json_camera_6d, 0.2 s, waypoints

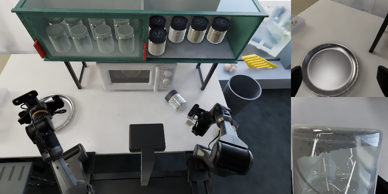R 283 152 914, -13 41 90, 65 -65 39, 84. L -429 31 714, -47 -30 83, 83 -46 30, 98. Camera 918, 2 -54 -84
{"right": {"position": [0.283, 0.152, 0.914], "rotation": [-0.744, -0.643, 0.183, 0.655, -0.646, 0.393], "gripper": 0.084}, "left": {"position": [-0.429, 0.031, 0.714], "rotation": [-0.294, -0.833, -0.470, 0.832, -0.464, 0.303], "gripper": 0.098}}

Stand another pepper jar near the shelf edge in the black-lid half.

{"right": {"position": [0.275, 0.108, 0.893], "rotation": [-0.527, -0.840, 0.130, 0.836, -0.486, 0.253], "gripper": 0.044}, "left": {"position": [-0.430, 0.031, 0.714], "rotation": [-0.293, -0.832, -0.471, 0.833, -0.465, 0.302], "gripper": 0.099}}
